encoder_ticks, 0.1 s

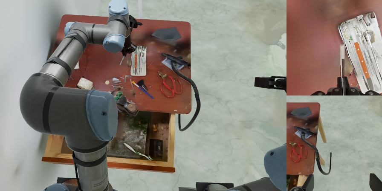R joints -73 -53 -111 -78 82 15, 368 -371 425, 49 0 -87, -1 -100 -1, 88. L joints -94 -123 -82 -65 90 14, 674 121 82, 0 0 -100, -32 -95 0, 6. Camera 74 8 1012, 37 1 -93, 3 -100 0
1218,1448,788,1156,2981,2223,88,976,648,1115,1307,3071,2213,6

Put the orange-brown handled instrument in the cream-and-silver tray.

1218,1448,788,1156,2981,2223,88,903,581,1165,1325,3070,1934,0
